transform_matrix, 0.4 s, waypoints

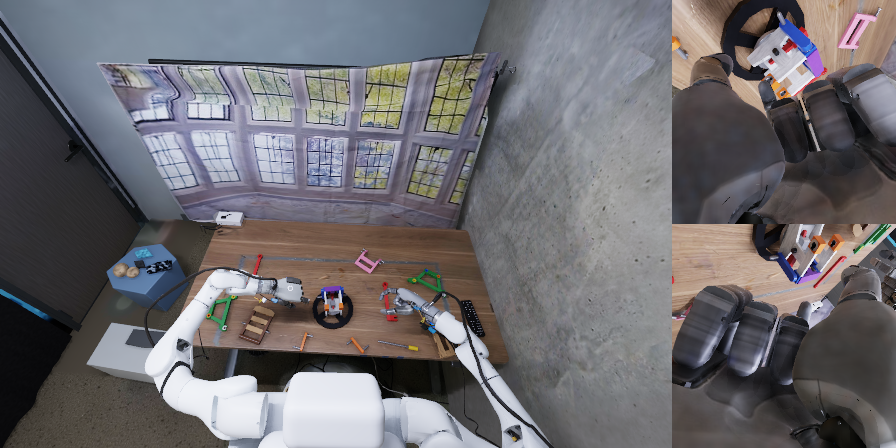R 405 -183 234, -11 77 -63, -99 -2 15, 43, tips -57 -142 233, -53 -194 234, -23 -147 130, -4 -151 127, 16 -156 123. L 431 154 174, 31 -12 -94, 27 -94 21, 34, tips -70 145 224, -69 189 224, -30 149 127, -9 149 125, 11 154 120. Camera -87 5 1293, 65 0 -76, 2 -100 1
right matrix: -0.102 -0.989 -0.107 0.405 -0.642 -0.016 0.767 -0.183 -0.760 0.147 -0.633 0.234; gripper: 0.043; thumb: -0.057 -0.142 0.233; index: -0.053 -0.194 0.234; middle: -0.023 -0.147 0.130; ring: -0.004 -0.151 0.127; little: 0.016 -0.156 0.123
left matrix: 0.911 0.269 0.312 0.431 0.318 -0.940 -0.121 0.154 0.261 0.209 -0.943 0.174; gripper: 0.034; thumb: -0.070 0.145 0.224; index: -0.069 0.189 0.224; middle: -0.030 0.149 0.127; ring: -0.009 0.149 0.125; little: 0.011 0.154 0.120

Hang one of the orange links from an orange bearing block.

right matrix: -0.302 -0.944 -0.135 0.407 -0.569 0.065 0.820 -0.186 -0.765 0.325 -0.556 0.231; gripper: 0.046; index: -0.052 -0.193 0.233
left matrix: 0.922 0.066 0.383 0.390 0.117 -0.987 -0.110 0.153 0.370 0.146 -0.917 0.145
